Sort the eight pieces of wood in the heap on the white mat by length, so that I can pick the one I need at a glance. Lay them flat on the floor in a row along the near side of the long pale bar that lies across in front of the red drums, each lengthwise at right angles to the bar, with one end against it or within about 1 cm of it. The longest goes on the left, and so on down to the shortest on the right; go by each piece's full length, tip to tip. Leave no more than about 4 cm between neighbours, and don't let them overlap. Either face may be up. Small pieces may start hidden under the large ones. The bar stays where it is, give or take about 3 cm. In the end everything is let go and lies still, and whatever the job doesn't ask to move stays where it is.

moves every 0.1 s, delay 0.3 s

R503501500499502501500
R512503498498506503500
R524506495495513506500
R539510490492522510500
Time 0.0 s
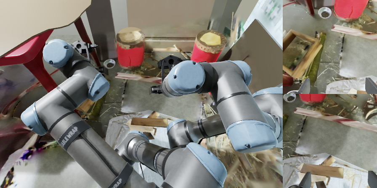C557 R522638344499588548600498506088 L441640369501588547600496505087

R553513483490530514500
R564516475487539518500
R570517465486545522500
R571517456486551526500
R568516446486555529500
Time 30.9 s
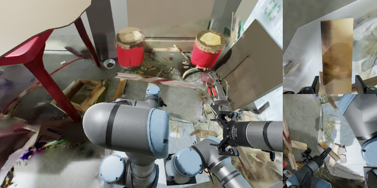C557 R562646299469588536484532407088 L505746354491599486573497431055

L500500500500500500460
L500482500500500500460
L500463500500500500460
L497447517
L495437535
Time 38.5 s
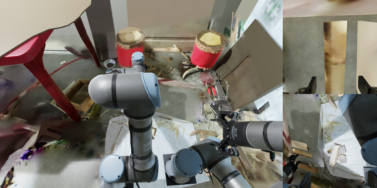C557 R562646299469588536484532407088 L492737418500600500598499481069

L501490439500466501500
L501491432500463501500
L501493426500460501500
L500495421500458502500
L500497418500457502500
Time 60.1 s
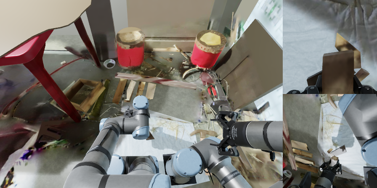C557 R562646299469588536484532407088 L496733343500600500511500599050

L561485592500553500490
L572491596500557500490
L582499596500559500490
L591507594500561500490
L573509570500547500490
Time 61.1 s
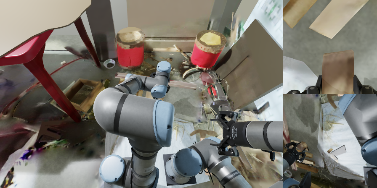C557 R562646299469588536484532407088 L534729395500600500593500538050

L588537538499545500490
L578535529499539500490
L564531521499532500490
L548524513500523500490
L531517508500515500490
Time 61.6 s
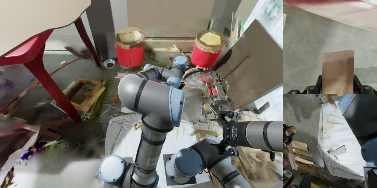C557 R562646299469588536484532407088 L560739410500600500600500490050

L518511504500509500490
L509507502500505500490
L504504500
L502503500
L501502500
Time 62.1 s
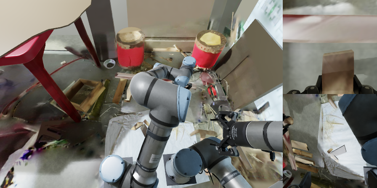C557 R562646299469588536484532407088 L569743413500600500597500475050

hold
hold
hold
hold
hold
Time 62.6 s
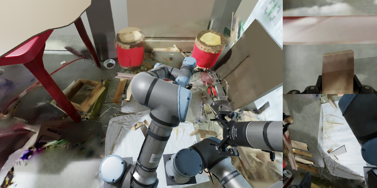C557 R562646299469588536484532407088 L569744413500600500596500473050

hold
L500505501
L501511503
L501516505
L501517504
L501517503
L500514502
L500512502
L499508501500499500514
L499506501500499500509
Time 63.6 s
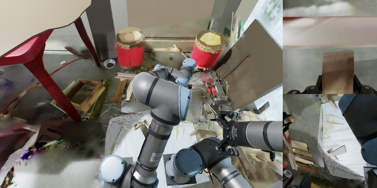C557 R562646299469588536484532407088 L570749414500600500596500473050

L499503500500499500509
L499502500500499500509
L499489500499500500509
L499477500
L499460500
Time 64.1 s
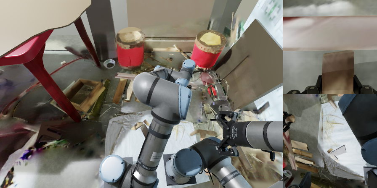C557 R562646299469588536484532407088 L570750415500600500596500474061

L500445501
L500453501
L499465501
L499478500
L499487500
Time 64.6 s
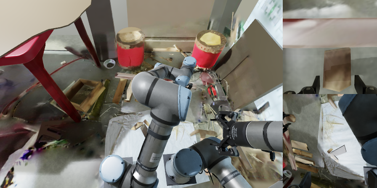C557 R562646299469588536484532407088 L570742414500600499596500474059

L500492501
L500495501
L500496501
L500498501
hold
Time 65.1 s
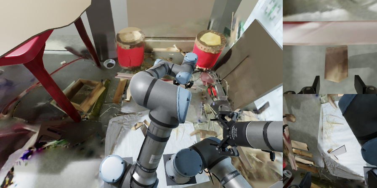C557 R562646299469588536484532407088 L570737414500600499596500474059

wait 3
L497500498500499500500
L488498494500497500500
L474494487500493501500
L457490477500489501500
L440487466500485501500
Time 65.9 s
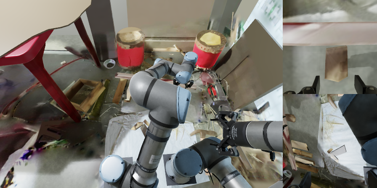C557 R562646299469588536484532407088 L569736415500600499596500474059

L424485454500481501500
L412486441500478501500
L403489428500475501500
L399493415500473501500
L422497431500479501500
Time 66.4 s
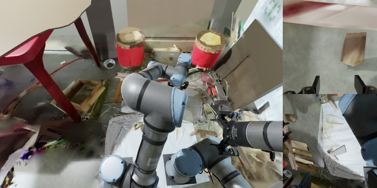C557 R562646299469588536484532407088 L554732405500600499599500488059

L423502422500478501500
L424507415500478501500
L422513403500476501500
L439512421500481501500
L442516417500480501500
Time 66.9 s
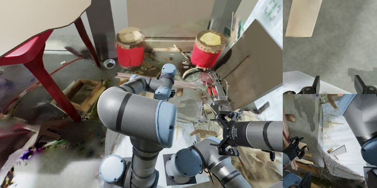C557 R562646299469588536484532407088 L528731382499600499599501512059

L447520416499481500500
L450523414499480500500
L455524417499481500500
L464523427500484500500
L474519445500488501500
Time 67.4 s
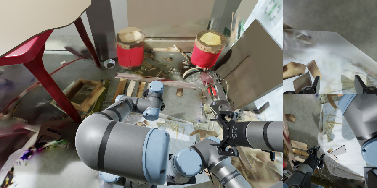C557 R562646299469588536484532407088 L510735355499600499594502533059

L483513463500492501500
L490508478500495501500
L494504488
L497502494
L498502497
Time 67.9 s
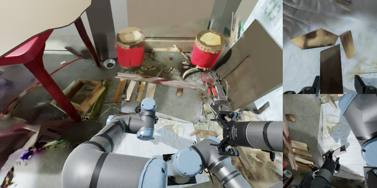C557 R562646299469588536484532407088 L502740337499600498589502545059

L499501498
hold
hold
hold
hold
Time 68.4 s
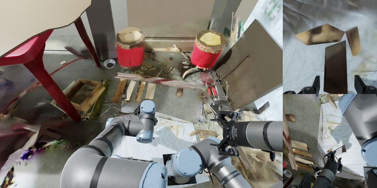C557 R562646299469588536484532407088 L502741336498600498588502547059

hold
L500506500500501499500
L500512500
L500518500501501498500
L500522500
L500519500
L500517500
L500516500
L500516500
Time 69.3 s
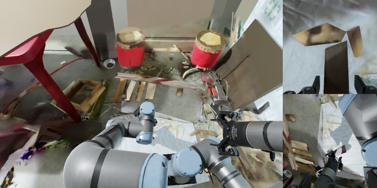C557 R562646299469588536484532407088 L502745336499600499589501546059

L500516500
L500513499
L500511499
L500507499
L500505500
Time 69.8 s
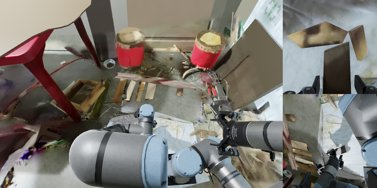C557 R562646299469588536484532407088 L502750336500600499589501546059

L501503500501500499460
L501502500501500499460
L501501500501500500460
hold
L500501500500500500460
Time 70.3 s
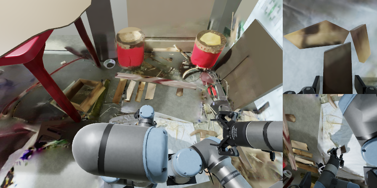C557 R562646299469588536484532407088 L502751336500600500589500546059

L500501499500500500460
L500488499499500500460
L500476499499500500460
L507459515
L514446533
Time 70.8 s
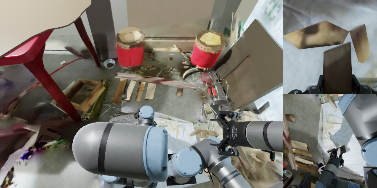C557 R562646299469588536484532407088 L502751336500600500589500546047

L514455532
L512467525
L507480515
L504489507
L502494504
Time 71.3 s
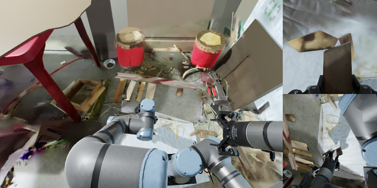C557 R562646299469588536484532407088 L504740342500600500589500546047

L501496502
L501498501
hold
hold
hold
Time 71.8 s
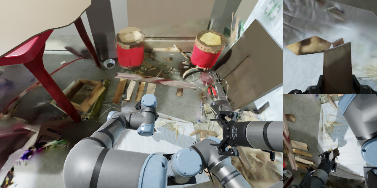C557 R562646299469588536484532407088 L505737344500600500589500546047

hold
L501500505500502500490
L506496520500505500490
L514492542500511500490
L523489569500518500490
L533489593500525500490
L543493614500531500490
L551500628500535500490
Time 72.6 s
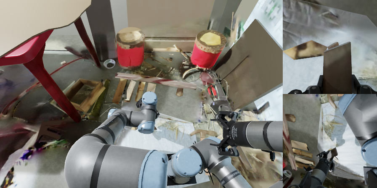C557 R562646299469588536484532407088 L507736350500600500591500541047

L542503601500528500490
L546511603500530500490
L548519601500530500490
L552526603500531500490
L552531598500531500490
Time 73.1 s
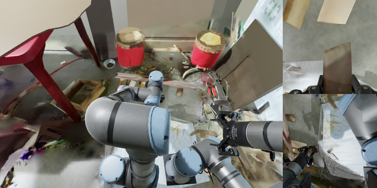C557 R562646299469588536484532407088 L518734383500600500599500511047

L547532584500527500490
L536527563499521500490
L524520541499514500490
L514513523499508500490
L507508512500504500490
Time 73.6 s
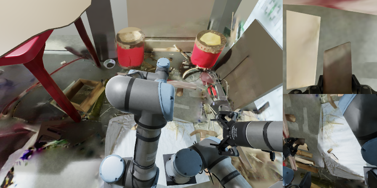C557 R562646299469588536484532407088 L531741413500600501598500481047

L503505505
L501503502
L501502501
hold
hold
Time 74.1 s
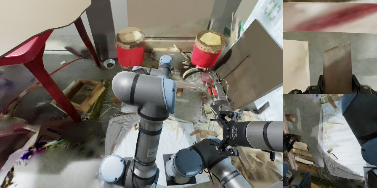C557 R562646299469588536484532407088 L534744418500600500597500475047

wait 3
L500505501
L500511503
L501515504
L501517503
L500517502
L500514501
L500512501
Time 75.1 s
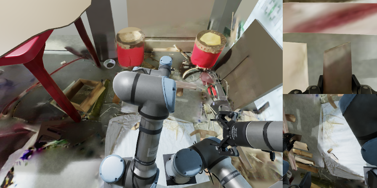C557 R562646299469588536484532407088 L535747419500600500597500474047

L500509500499500500514
L499506499499500500509
L499504499499500500509
L500502500500500500509
L500488500500500500509
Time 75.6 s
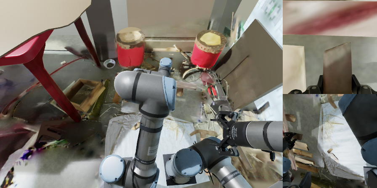C557 R562646299469588536484532407088 L535751419500600500597500474046

L500475500
L500459500
L500445501
L500453500
L500466500
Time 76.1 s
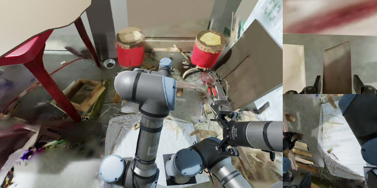C557 R562646299469588536484532407088 L535747419500600500597500474055

L500479500
L500488500
L500493500
L500495500
L500497500
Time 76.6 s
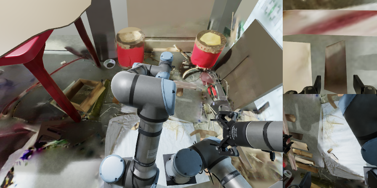C557 R562646299469588536484532407088 L535738419500600500597500474055

hold
hold
hold
hold
hold
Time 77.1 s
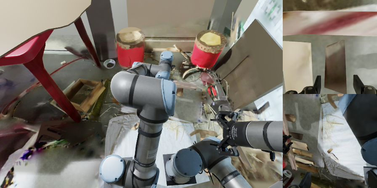C557 R562646299469588536484532407088 L535736419500600500597500474055

L497500498
L487498492500503500500
L474495483500507500500
L457492471501512500500
L443491457501517500500
L431490442501521500500
L423492427501525501500
L419495414502527501500
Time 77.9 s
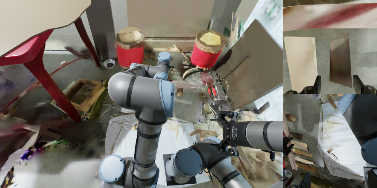C557 R562646299469588536484532407088 L528735414500600500595500468055

L419500403502529501500
L423506395502530501500
L443507418501523501500
L449511416501522501500
L456514416501522502500
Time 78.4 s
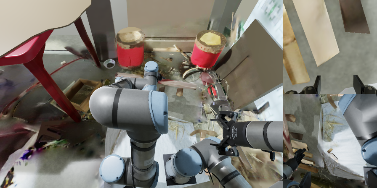C557 R562646299469588536484532407088 L504733387500600502581501441055

L459517414501522502500
L465519417501521502500
L472518427501518501500
L480515444501513501500
L487511463500509501500
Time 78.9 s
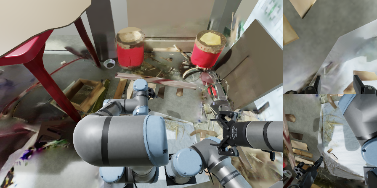C557 R562646299469588536484532407088 L492737363499600503567503426055

L493507479500505500500
L496504489
L498502495
L499501497
hold
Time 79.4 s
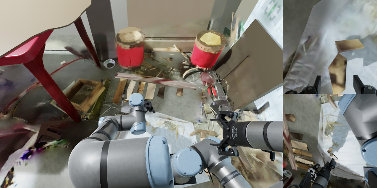C557 R562646299469588536484532407088 L488740350499600504558504419055

hold
hold
hold
hold
hold
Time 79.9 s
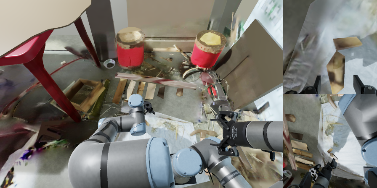C557 R562646299469588536484532407088 L488740349499600504558504419055

L500506501
L500512501498500500500
L500518501
L500522501496500499500
L499523501496499499500
L499521500497499499500
L499518500
L500516500
L500515500
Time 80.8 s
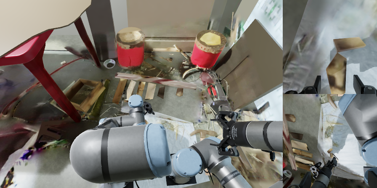C557 R562646299469588536484532407088 L488746350500600501558501419055

L500512500
L500510499
L500507499
L500504499
L500503499500500500460
